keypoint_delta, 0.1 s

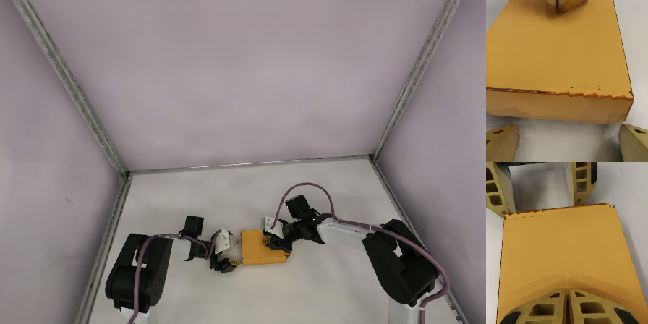R 53 831 392, -75 66 4, 5 -1 100, 0. L -51 867 370, 86 50 11, 13 -1 -99, 66. Camera 884, -2 73 68, 100 3 0

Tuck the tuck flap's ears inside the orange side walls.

R501506498504505495504506495 L505501500501500496499501505
